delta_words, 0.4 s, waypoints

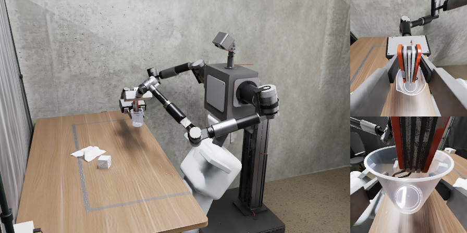R -227 680 1866, 32 31 -89, -94 0 -34, 69. L -232 574 1865, -24 45 86, 96 0 26, 30. Camera 845, 0 34 94, 100 0 0

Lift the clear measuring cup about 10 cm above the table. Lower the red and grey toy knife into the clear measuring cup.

R left 2 down 1 away 2 tipaway 0 close 11 L right 1 down 53 near 2 tipnear 1 close 11
